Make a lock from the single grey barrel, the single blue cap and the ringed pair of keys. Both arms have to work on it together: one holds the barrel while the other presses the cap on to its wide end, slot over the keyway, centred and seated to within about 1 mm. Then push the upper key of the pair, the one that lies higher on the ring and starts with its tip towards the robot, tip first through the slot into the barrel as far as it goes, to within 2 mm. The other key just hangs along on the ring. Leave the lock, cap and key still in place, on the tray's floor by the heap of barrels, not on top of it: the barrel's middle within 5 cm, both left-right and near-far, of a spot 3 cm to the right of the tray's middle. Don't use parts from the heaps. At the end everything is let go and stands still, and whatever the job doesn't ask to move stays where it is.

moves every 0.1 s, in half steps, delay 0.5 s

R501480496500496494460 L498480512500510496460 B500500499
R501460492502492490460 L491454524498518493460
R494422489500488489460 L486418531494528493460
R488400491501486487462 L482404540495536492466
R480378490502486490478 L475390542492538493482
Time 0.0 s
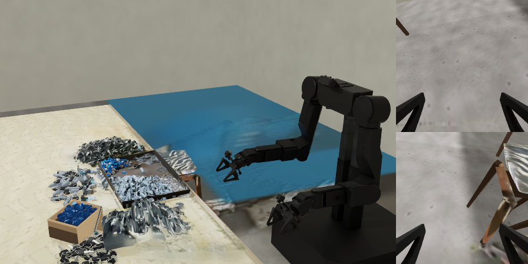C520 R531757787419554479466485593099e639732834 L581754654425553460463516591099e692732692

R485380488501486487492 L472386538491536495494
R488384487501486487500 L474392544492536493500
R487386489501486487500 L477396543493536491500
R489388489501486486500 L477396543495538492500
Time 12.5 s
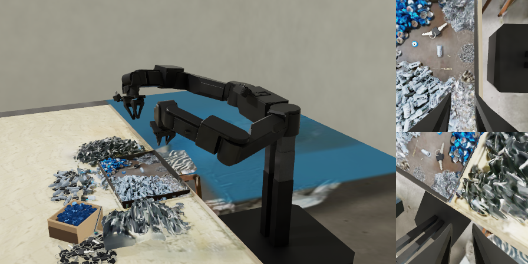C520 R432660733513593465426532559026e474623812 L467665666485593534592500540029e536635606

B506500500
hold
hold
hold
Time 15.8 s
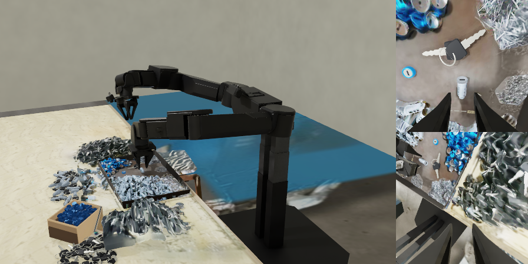C520 R425660730513593465426532559026e467623810 L445695676497600507590500543029e507623632

hold
hold
L500506500500502500500
L500510500500504500500
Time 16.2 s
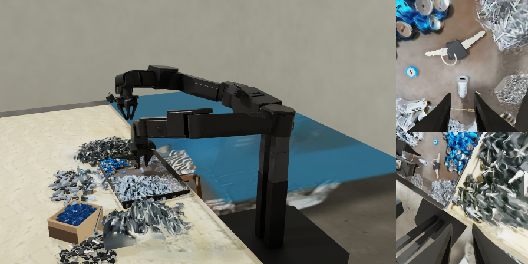C520 R425660730513593465426532559026e467623810 L445694677497600507590500543029e507622632

L501516498
L501522496
L502522494e495500509
L501522496e494498510
L504522495
L501512498
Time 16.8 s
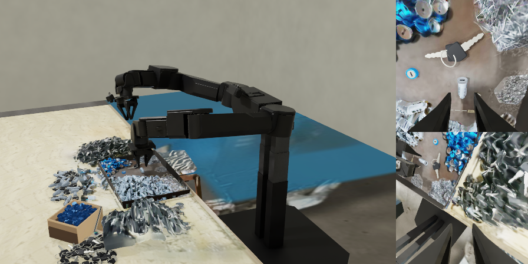C520 R425660730513593465426532559026e467623810 L445694677496600508591500542029e507622632

L501516496
L501520496
L502522494
L502522494
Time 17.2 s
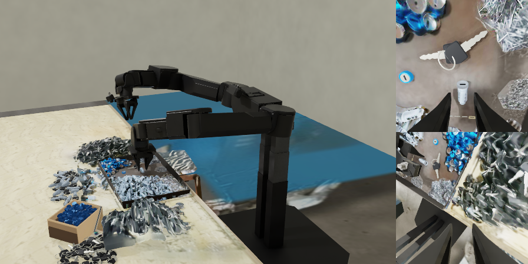C520 R425660730513593465426532559026e467623810 L445697677497600507591500541029e506622633

L503526497
L505528498
L505530498
L506524496
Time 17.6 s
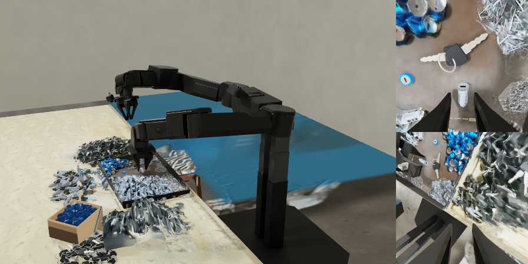C520 R425660730513593465426532559026e467623810 L445698677496600508591500541029e506622633

L505520498
L500500500500500500500
hold
hold
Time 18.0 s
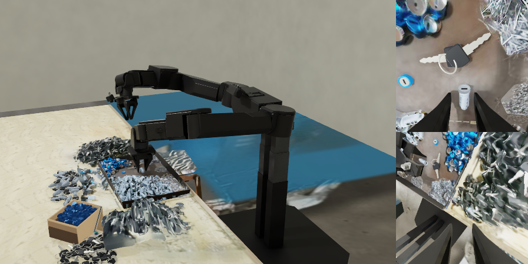C520 R425660730513593465426532559026e467623810 L444699677496600508591501541029e506623633

L502506501
L504506500499500497471
L506502496499500497471
L503502497499500497485
Re503482497 L503502499501500498490
Re503482497 L502502501501500498490
R499498504 L502502501501500498490
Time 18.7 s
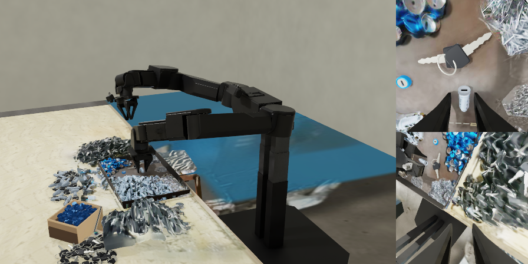C520 R425660730513593465426532559026e467623810 L444700677496600508591501541023e506623633

L502480501
L503458499502500501490
L508448490508494514490
Re505476493 L513436484515488527490
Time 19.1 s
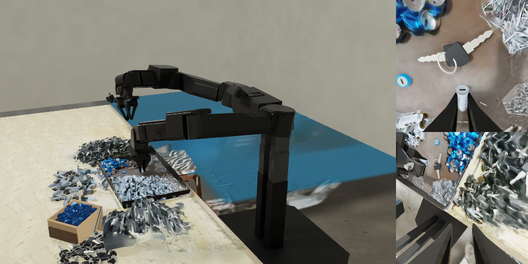C520 R426660730513593465426533558026e467622810 L445700676496600507591501541012e506623633

Re507472494 L527446470517490532490
R499498504 L535460471518490531490
L539464483519490529490
L537460487520492531490
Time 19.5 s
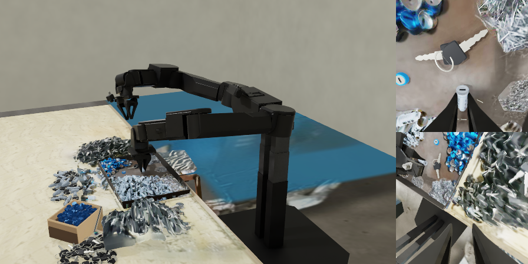C520 R426660730513593465426532558026e468620810 L445697677497600508590499543012e507622632

L534458483520492531490
Re503480493 L536460479518490531490
Re505478491 L535464481518490531490e573528438
R499498504 L537466487520490531490e572536442
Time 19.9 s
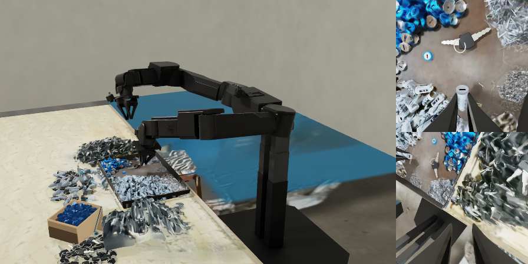C520 R425660731513593466426532559026e469618810 L447689672474595519584512554012e518619619

R497504480506500502500 L537472487523490530490
R494512459510498502500 L543480484520490527490
R495518436517494506500 L535476486518490526490
R490522430519496507500 L532478489515492523490
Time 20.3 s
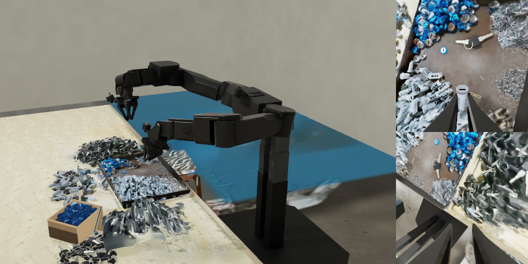C520 R426661730513593465426533559026e469617809 L451681668451583527574523563011e531620606

R491520441517498506500 L529484492513494518490
R488520442517498506500 L528482489512494520490
R485520443517500506500 L525480486513492522490
R484520440517498506500e495476408 L527482487513492518490
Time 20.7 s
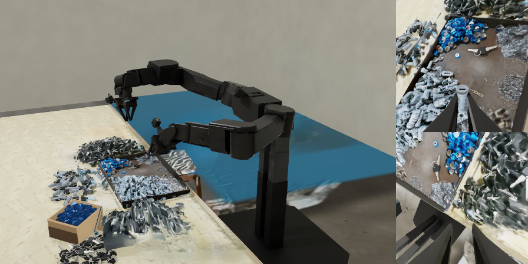C520 R425661725512594469425529559026e467614803 L455675664432566532561528574011e543626597

R489526438519498507500e499478401 L528482489512492520490
R486526441519500507500 L526476488513492522490e541534483
R487512439514498508500 L528484487514494518490e538534485
R490524443512500507500 L525482484514492520490
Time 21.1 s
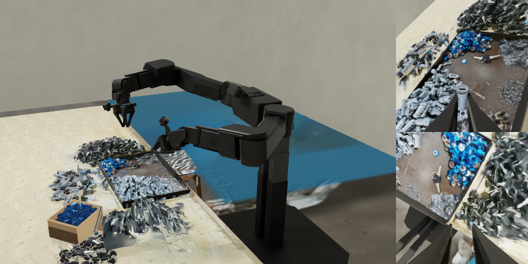C520 R423663712508598480422518560026e464611788 L458670661421551532552530580011e550630593

R493536446512502507500 L525478484513490522490
R497546452511500504500e507510421 L526480488512492520490
R505550453507500503500e508514430 L528482489512492520490
R509548454 L525476486514492520490
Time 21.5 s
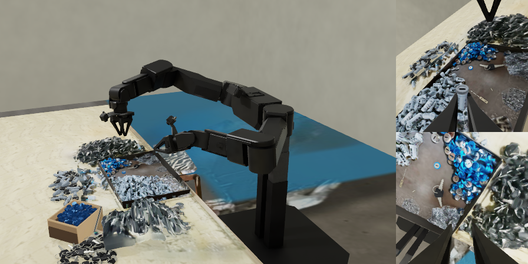C520 R423668699505600491420509560026e463610769 L461667659412537531542528586011e557635591

R511550459 L526482488513494518490
R511556466 L521484489509494516490
R507550475 L518488492506494513490
R505542482 L517488494507496509490
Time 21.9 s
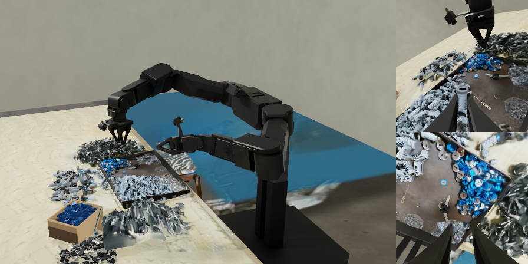C520 R423673687501600498420502560026e463611754 L464663655406520527532525591011e561639589

R503536486 L515488495505498508490
R501528492 L514490492504496506490
R497526497 L510496495
R494524504 L511498500
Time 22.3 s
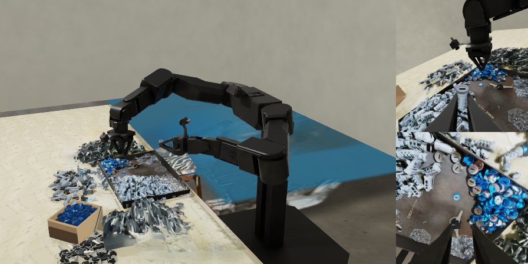C520 R426682678501600498420502560026e464615745 L467659653403507523524521595011e564642588

R493524506 L509498499
R495522507 L507498498
R495522507 L507498498
R496522505 L505496498
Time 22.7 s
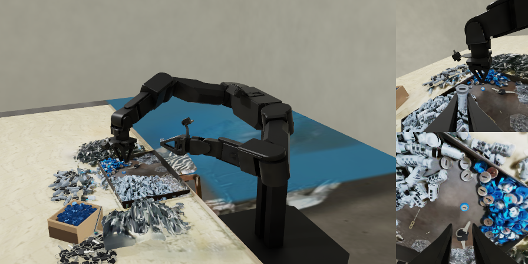C520 R427688675502600498420502560026e464619742 L468658652402502521521519596011e565644588

R496520505 L503498499
R496514505
R495508507 Le504510500
R493506506 Le504508500
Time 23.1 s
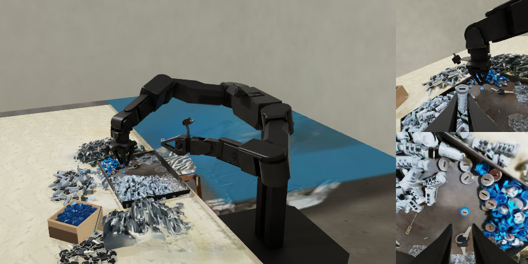C520 R427691674501600498420502560026e464621741 L468658652402501521521519596011e565644588

R495506507
R496502505
hold
hold
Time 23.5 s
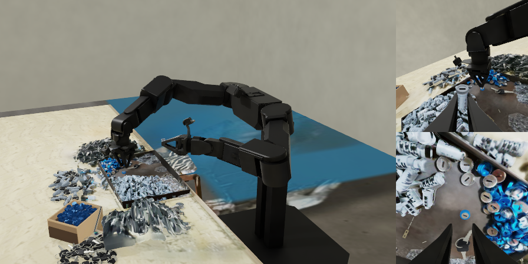C520 R427693674502600498420502560026e463622741 L469658652402501521520519596011e566644588

hold
hold
hold
R501506498
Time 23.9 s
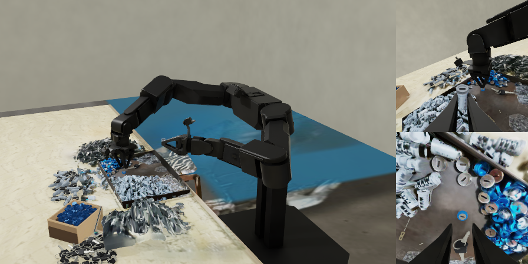C520 R427694675501600499420501561026e464622741 L469657652402501520520519596011e566645588

R500512496
R500512496
R500516496
R501520498
R500518500
R502514501
R501514498
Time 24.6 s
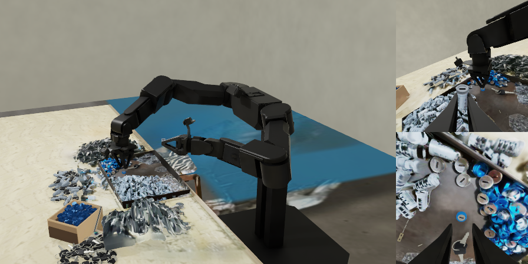C520 R426694675500600499420501561026e464622741 L469657652402501520520519596011e566645588

R503514499
R503516499
R502514501
R503512499
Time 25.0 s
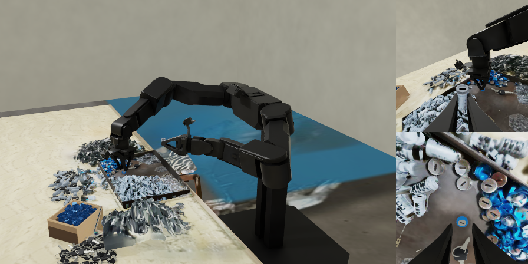C520 R426697675500600499421501561026e463624740 L469657652402501520520519596011e566645588

R501512498
R501514498
R500514500
R502514501
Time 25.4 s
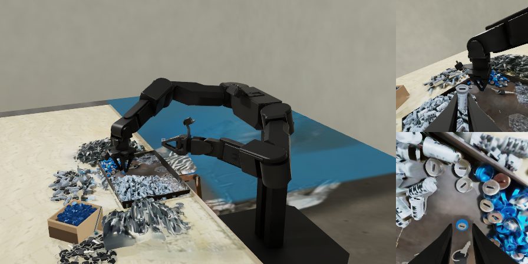C520 R426698675500600499421501561026e463624740 L469657652402501520520519596011e566645588

R500500500
hold
hold
hold
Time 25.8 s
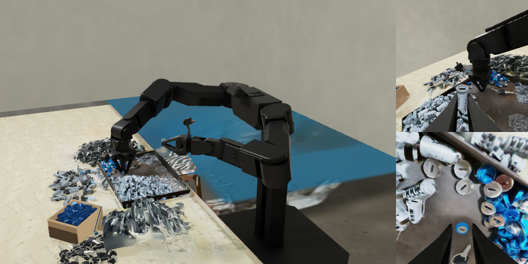C520 R426699675500600499421501561026e463625739 L469658652402501520520519596011e566645588

R498500499499500502482
R499502497499500502482
R501502498500498500491
R501502498500498500494
R498502499500500500494
R500502500500500500494
R500478500
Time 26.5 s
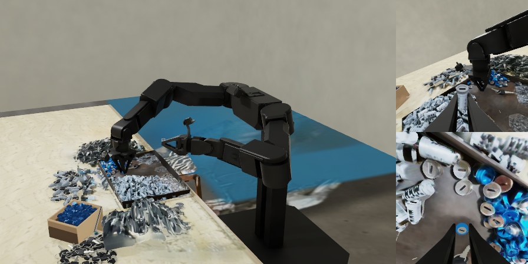C520 R426700675500600499420501561016e463625739 L469657652402501520520519596011e566645588

R502456501500502500490
R506432502500510500490
R509410505497516501490
R514408503496516500490
R515416510496518500490
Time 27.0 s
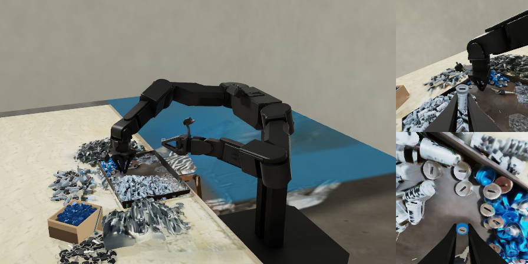C520 R426700674500600499420501560015e463625739 L469657652402501520520519596011e566645588

R513420516496520499490
R515416516496518499490
R513412511496518500490
R515412512496520499490
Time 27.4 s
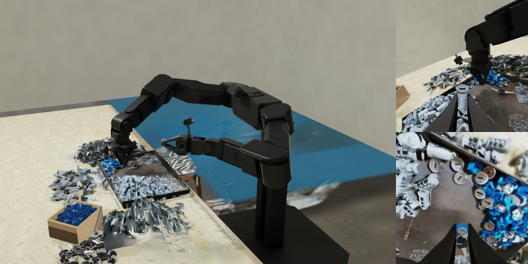C520 R427689675499600501426499567015e465619740 L469657652402501520520519596011e566645588

R514414514496520499490e512460524
R514414514496520500490e514460525 L494498510
R512416513496520500490 L489500524
R514414514497520501490 L484500537
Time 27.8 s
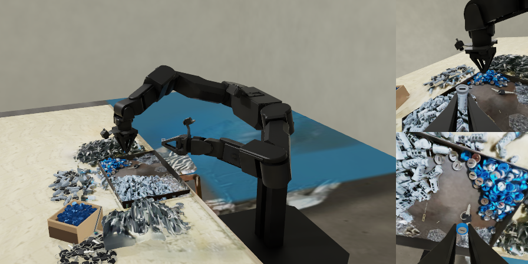C520 R430675677499600501436499577015e467610743 L469657652402501520520519596011e566645588

R524416511493522502490 L475502559
R536422507489524500490 L469504570
R541436505490518498490 L472506573500508500490e419522527
R550456504486518497490 L472500568498506499490e423522533
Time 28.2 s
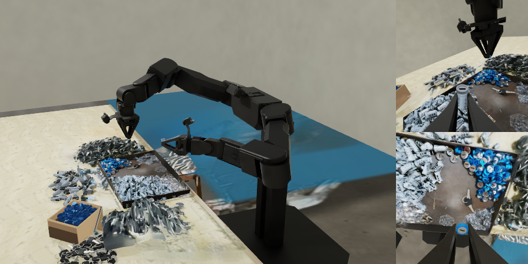C520 R432661679500600501448499586015e470602745 L468657652402501519519519596011e564646588

R559472501481520495490 L465504557
R559482501485512494490 L465504557
R558488501484510496490 L477506549
R551494500484510496490e470530533 L482508525
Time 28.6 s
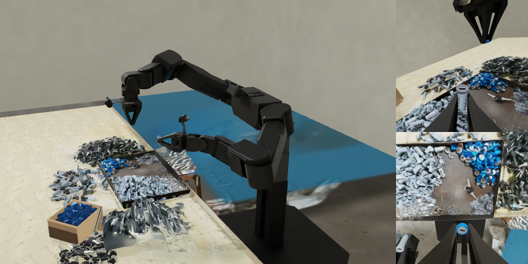C520 R437647681499600498464501593015e474594748 L464657662402500520520519596011e552648592

R549496502487506495490e467540530 L484508520
R537510497490504494490 L487506523
R530504499491502496490 L490504520
R517498500493500497490 L493502508
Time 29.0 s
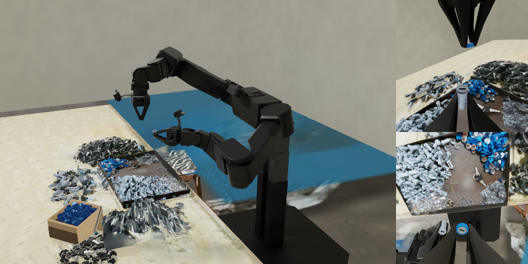C520 R447643680500599489479511597015e474592753 L458656673402500522521519596011e538651598

R507504503 L494502504
R500514504 L496500500
R503514503498502499490 L497500503
R503510503
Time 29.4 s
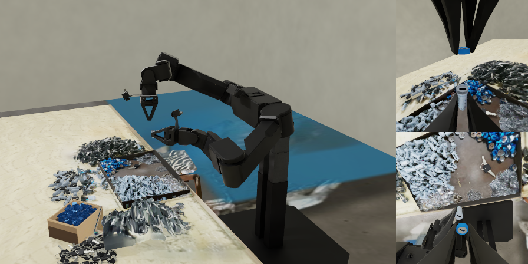C520 R455644679500598481486518597015e470598756 L456657677402501521521519596011e533651601

R504506501 L497500503
hold
R501498503
R501494503
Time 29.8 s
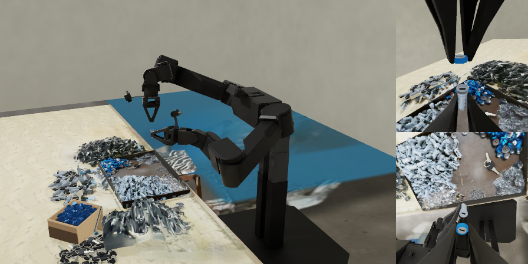C520 R456646679501598480486520597015e468600756 L456658677402501521521519596011e532652601

R500496504
R500496504
R499496504
R497496503
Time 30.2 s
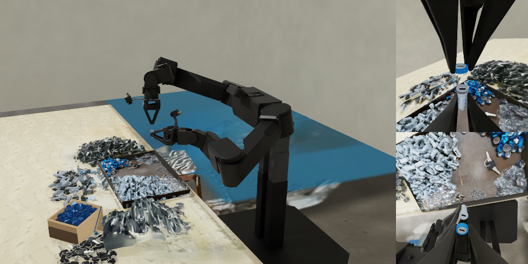C520 R457647678501598480487520597015e467602756 L455658677402501521521519596011e532651602

R497498503
R499498504
hold
hold
hold
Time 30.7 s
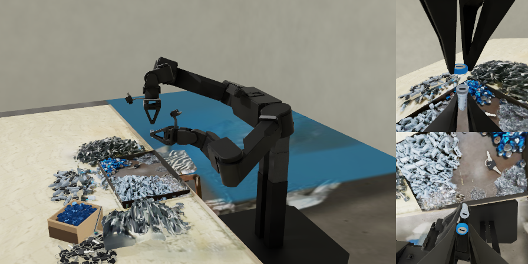C520 R457647678501598479486521597015e467603756 L455658677402501521521519596011e532651602

hold
R500506500500502500490
R497510501501504498490
R500514500
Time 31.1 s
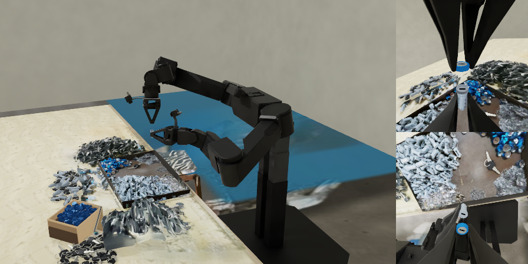C520 R457647679501598479487521597015e467603757 L455658677402501521521519596012e532651602

R499512497
R501510496
R501508496
R503504497
hold
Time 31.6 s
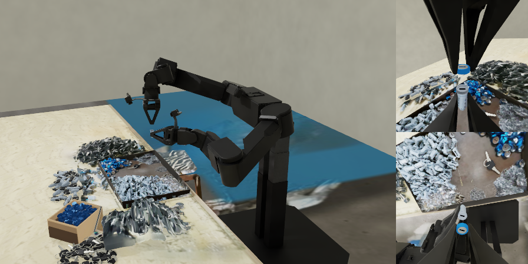C520 R456648679501598479488521597015e466604757 L455658677402501521521519596012e532651602

hold
hold
hold
hold
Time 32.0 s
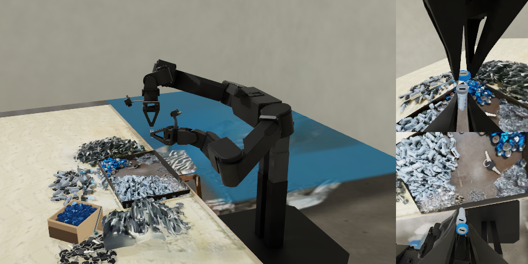C520 R456650679501598479489521597015e465605757 L455658677402501521521519596012e532651602

hold
R501504496
R501510496
R502516494500498500490
R508514497
R508512497
R506512496
R504514495
R506518496
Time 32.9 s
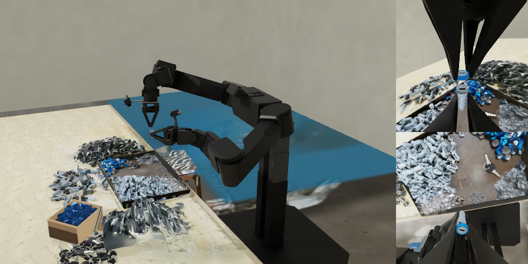C520 R455651679499598479489521597015e465606757 L455658677402501521521519596012e532651602

R506520496
R506522496 L502496501
R504520495 L504496501
R504520495
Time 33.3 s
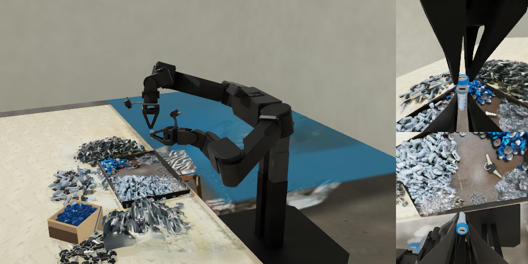C520 R455652678499598478488521597015e464608757 L455658677402502521521519596012e532651602

R506518496 L502496501
R505518498 L502496501
R504516500 L502494501
R504516500 L502494501
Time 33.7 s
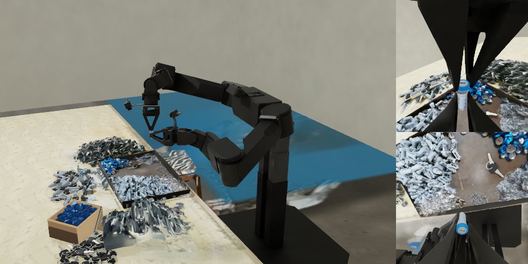C520 R456654678499597478488522597015e464609756 L455659677402502520520520596012e532651602

R504516500 L502496501
R504516500 L502496501
R504516500 L502496501
R504516500 L502496501
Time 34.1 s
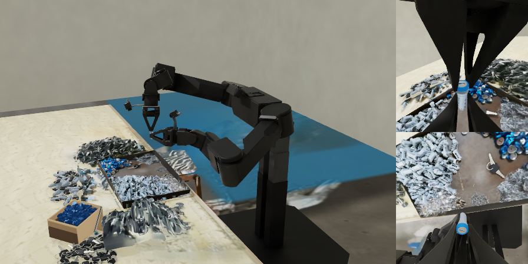C520 R456654677499597477488522597015e464609756 L455659677402503520520520596012e532651602

R506510502 L502496501
R509506504 L502496501
R509506505
R506504507
R505508504 L497504497
R504512501 L497504497
R503516499 L497504497
R501518498 L496504499
R501518498 L496502499
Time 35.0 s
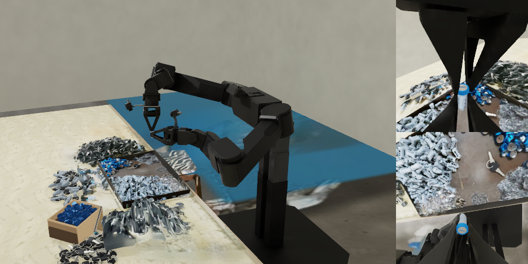C520 R456654678499597478488522597015e464609756 L455658677402502521521519596012e532651602

R500518500
R502518501
R502516501
R502516501
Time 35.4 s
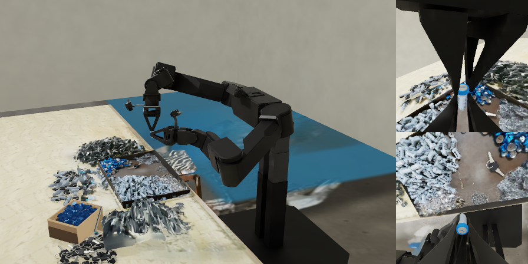C520 R456654678499597478488522597015e464608756 L455658677402502521521519596012e532651602

R502516501
R502516501
R502516501
R501508503501500496516
R502500505501500496516
R500500504503500497513
hold
R496478509503496499500e507482505
R495458513502494501500e515466512
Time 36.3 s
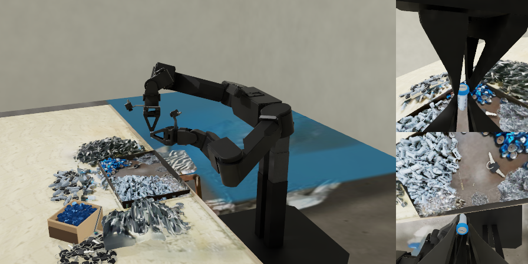C520 R456655677499597477488522597016e464609756 L455658677402502521521519596012e532651602

R481468521504482506500 L505502493503508499490
R468474528506470507500 L508502484503516499490
R453490540508470507500 L509504450506520496490
R447498538508472507500e501492530 L507512432507522492490
